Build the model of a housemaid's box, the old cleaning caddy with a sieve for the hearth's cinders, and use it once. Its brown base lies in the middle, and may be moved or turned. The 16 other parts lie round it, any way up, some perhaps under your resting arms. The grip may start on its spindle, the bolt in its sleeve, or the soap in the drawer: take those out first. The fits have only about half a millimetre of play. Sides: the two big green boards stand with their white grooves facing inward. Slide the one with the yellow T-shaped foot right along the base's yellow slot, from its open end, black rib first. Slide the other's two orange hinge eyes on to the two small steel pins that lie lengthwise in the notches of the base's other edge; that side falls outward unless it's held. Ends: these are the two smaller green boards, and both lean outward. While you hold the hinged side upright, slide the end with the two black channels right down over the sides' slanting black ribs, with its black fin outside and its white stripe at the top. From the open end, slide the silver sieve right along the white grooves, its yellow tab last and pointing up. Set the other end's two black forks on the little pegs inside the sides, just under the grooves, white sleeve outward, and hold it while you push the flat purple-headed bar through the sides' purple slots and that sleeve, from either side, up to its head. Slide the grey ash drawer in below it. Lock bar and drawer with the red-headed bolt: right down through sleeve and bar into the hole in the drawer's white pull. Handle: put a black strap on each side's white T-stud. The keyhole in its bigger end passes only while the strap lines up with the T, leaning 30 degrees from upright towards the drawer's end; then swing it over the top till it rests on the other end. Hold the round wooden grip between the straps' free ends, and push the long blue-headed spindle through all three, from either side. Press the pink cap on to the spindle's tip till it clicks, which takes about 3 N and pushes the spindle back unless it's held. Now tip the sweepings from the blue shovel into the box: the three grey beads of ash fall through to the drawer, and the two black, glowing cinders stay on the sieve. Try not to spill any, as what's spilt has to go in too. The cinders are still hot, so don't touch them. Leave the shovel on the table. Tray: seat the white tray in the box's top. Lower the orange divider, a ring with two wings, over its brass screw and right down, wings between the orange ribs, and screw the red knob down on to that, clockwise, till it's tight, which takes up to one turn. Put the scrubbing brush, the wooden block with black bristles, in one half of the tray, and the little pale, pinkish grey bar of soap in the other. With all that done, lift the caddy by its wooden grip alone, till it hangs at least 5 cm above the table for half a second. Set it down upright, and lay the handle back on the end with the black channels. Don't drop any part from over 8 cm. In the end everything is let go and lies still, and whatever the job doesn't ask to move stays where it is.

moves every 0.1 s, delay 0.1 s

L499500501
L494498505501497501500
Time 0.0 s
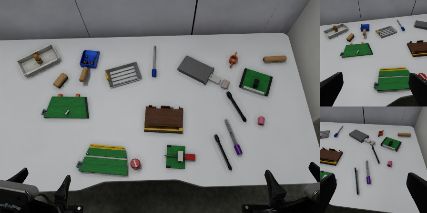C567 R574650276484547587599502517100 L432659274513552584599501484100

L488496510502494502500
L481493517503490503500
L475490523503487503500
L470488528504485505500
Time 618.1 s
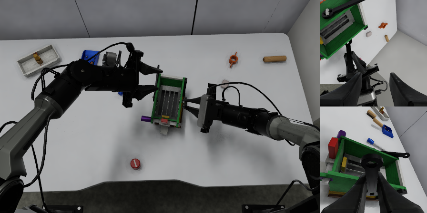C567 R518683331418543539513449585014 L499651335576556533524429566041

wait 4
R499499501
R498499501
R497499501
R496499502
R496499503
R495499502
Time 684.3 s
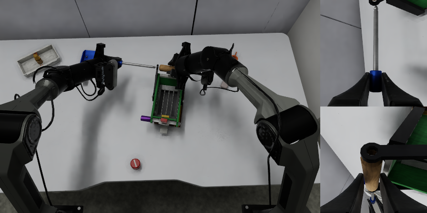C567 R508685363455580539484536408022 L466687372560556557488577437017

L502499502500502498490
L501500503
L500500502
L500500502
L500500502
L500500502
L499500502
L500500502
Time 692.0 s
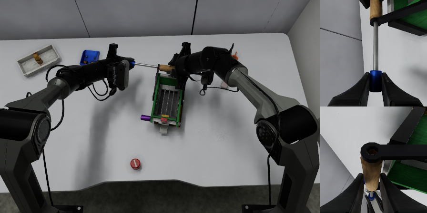C567 R508685364455580539484536408022 L476687372565554554488577437017

L502498499
L502499499
L502499500
L502498500
L502498499
L502498499
R500500500500500501526 L502499499
R500500500500500501526 L502499499
R501500500500500500521 L502498499
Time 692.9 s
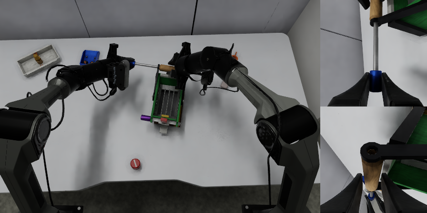C567 R508685363455580539484536408035 L476687372565554553488577437017

L502498500
R502500502
R502499502
R502499502
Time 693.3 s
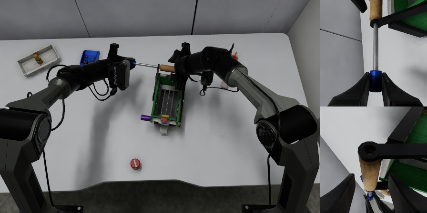C567 R508686363454580538485535408047 L477687372566553553488577437017

R502499502
R502499503
R505493500
R509488497
R512483495
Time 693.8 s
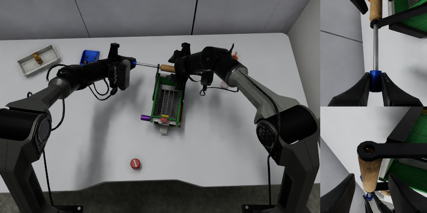C567 R508685363454581538485535407047 L477686372566553553488577438017

R512480494 L498501500
R510486497
R508492499
R506497501
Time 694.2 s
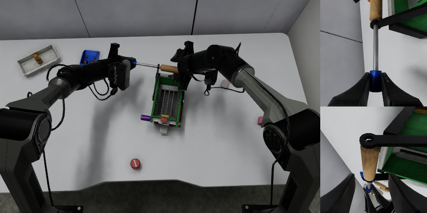C567 R510680360454580538485535408047 L478686371566553553488577438017

R505498501
R504497502
R504497502
R504497502
R504497502
R504497502
R504497502
R504496502
R504496503
R504497503
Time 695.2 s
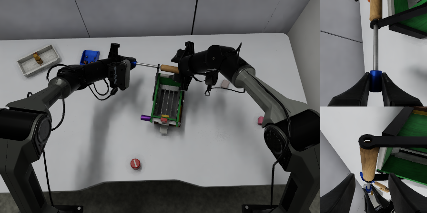C567 R510680360454580538485535407047 L478686371567553553488577438017

R503498502
R503498502
R503498502
R503498502
R502498502
R503498502
R502498502
R502498502
R502498501
R502498501
R502498501
R502498502
R501499502
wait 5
R498478501501500501460
R496457501501499501460
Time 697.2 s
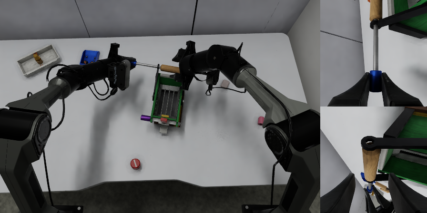C567 R511680360454580538485535408040 L477686371566553553488577438017

R497447499503495499468
R500446497506491497487
R502465495508487495500
R502480496511485495500
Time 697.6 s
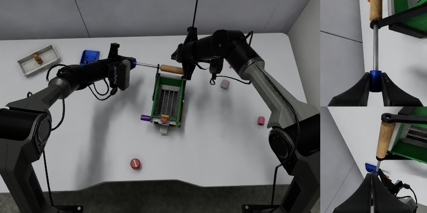C567 R511664361453579539489539409000 L477686371566553553488577438017

R501493497512483494500
R500499497512483494500
R499502498512483495500
R499502499513483495500
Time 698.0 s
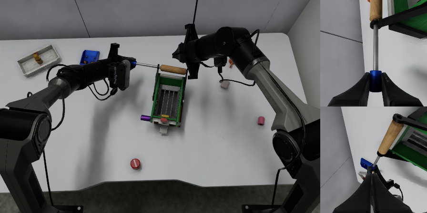C567 R512662360451578540509550414000 L477686371566553553488577438017

R499501499514483495500
R500501500515484495500
R500501500515484495500
R500501501515485495500
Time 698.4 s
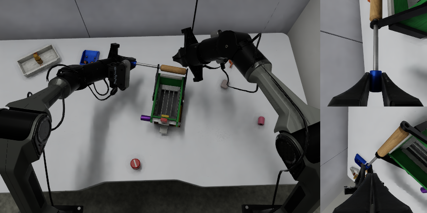C567 R512663359448575541528560425000 L477686371566553553488577438017

R501501501515485494500
R501501500515485494500
R502501500515485494500
R502501501516485494500
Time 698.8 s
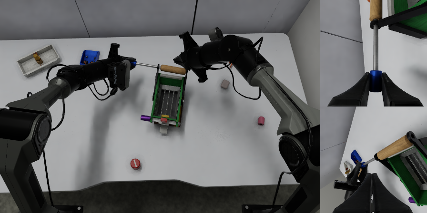C567 R513664359446573542544567441000 L477686371566553553488577438017

R502501501516486493500
R503501501516486493500
R503501501516486492500
R504502501516487492500
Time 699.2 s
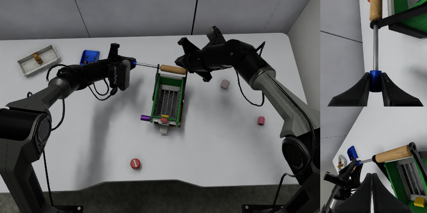C567 R514665358444570544558571460000 L477686371566553553488577438017

R504502502516487492500
R505502502516487492500
R505502502516487492500
R506502501516487491500
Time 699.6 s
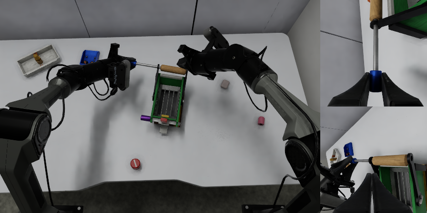C567 R515667358444568546569570481000 L477686371566553553488577438017

R506502501516488491500
R507502501516488490500
R507502501516489490500
R508503501515489490500
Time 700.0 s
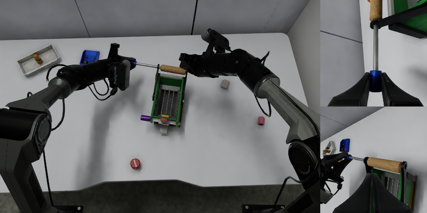C567 R517668357443567549577563503000 L477686371566553553488577438017

R508503501515489489500
R509504501515489489500
R509503501515489488500
R509504501515489488500
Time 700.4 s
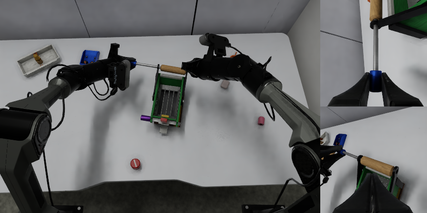C567 R520670357444566551582552523000 L477686371566553553488577438017

R510504501515489488500
R511505500515489487500
R512506500514490486500
R513506500513490486500
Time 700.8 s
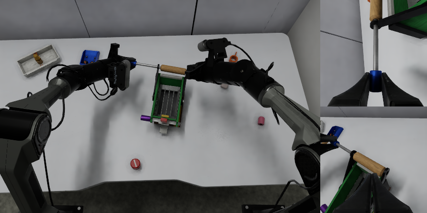C567 R523672356446565553584536541000 L477686371566553553488577438017

R516508501513492485500
R518510502513492484500
R522515504512495482500
R525518505511496482500
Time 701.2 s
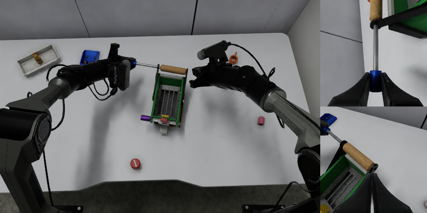C567 R527675356451567556583516554000 L477686371566553553488577438017

R531522508509501481500
R535525510507504481500
R526519508505505486500
R516522512507504492500
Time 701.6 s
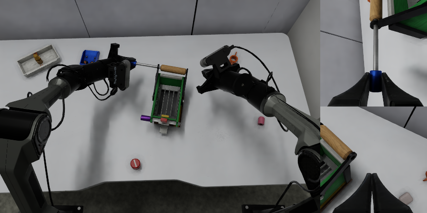C567 R536681357464569563584494554000 L477686371566553553488577438017

R508524516508505494500
R504520513507504497500
R502513507505501500500
R495508502504498503500
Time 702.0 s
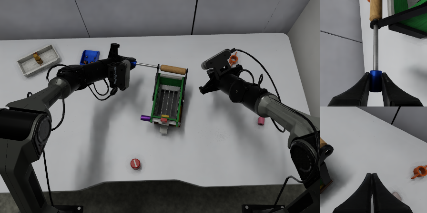C567 R541687362473567569586485549000 L477686371566553553488577438017

R487510497502493505500
R485511495500492506500
R476517490498489509500
R478516491497490508500
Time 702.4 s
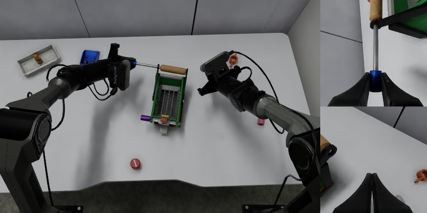C567 R538688361468564570584486552000 L477686371566553553488577438017

R477517488495491507500
R479515487494492506500
R480515486494493506500
R482515486494493505500
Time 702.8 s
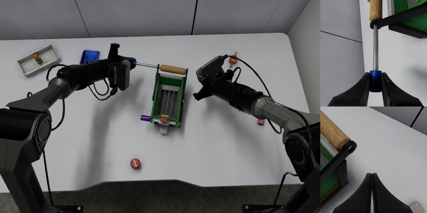C567 R533692358458564564580494559000 L477686371566553553488577438017

R486512489496495504500
R486509493497496502500
R486507496498497501500
R485505497
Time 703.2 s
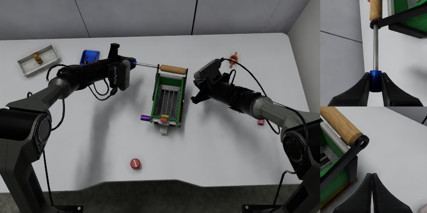C567 R530694356454565560578498562000 L477686371566553553488577438017

R485503499
R486503500
R487503501
R490504500
